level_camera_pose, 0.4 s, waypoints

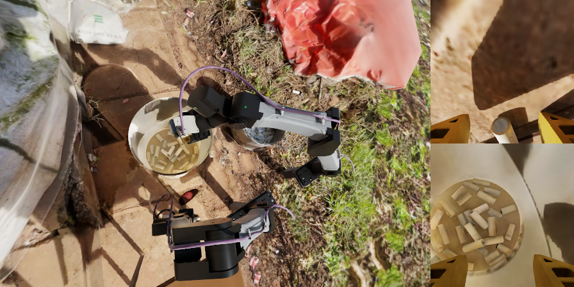R 26 564 208, -57 82 -2, -36 -22 91, 47. L 74 852 -124, 18 98 -10, -1 10 99, 50. Camera 930, 23 93 28, 97 -24 0
R507641302443582498464478591047 L519713219518598490499510599050

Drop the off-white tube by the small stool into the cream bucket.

R508639303443582499468478592048
